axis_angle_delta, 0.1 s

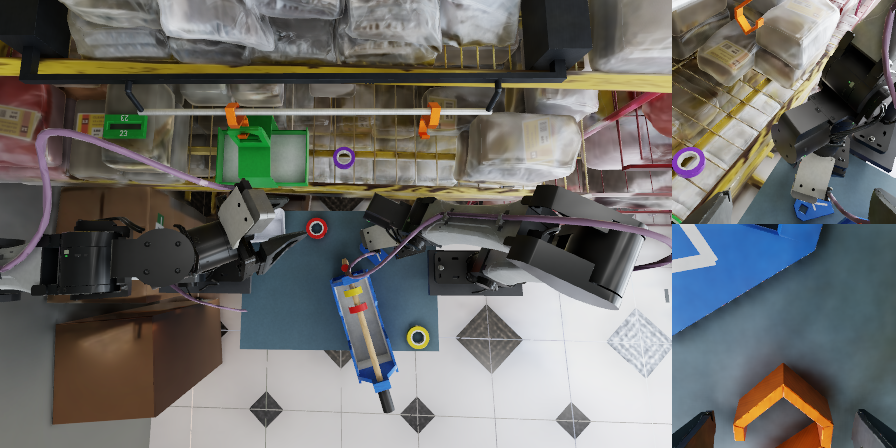R 79 -145 -41, 0 0 -100, 96 27 0, 57. L 68 73 295, 37 -83 -42, -86 -48 19, 55. Camera 0 -4 775, 13 2 -99, 1 -100 -2

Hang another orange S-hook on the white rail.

right position: 0.0 0.0 -0.1; rotation: -0.84 -0.39 -0.38 0.4; gripper: 5.4
left position: 0.0 0.0 0.0; rotation: -0.70 -0.37 0.62 0.1; gripper: 5.6
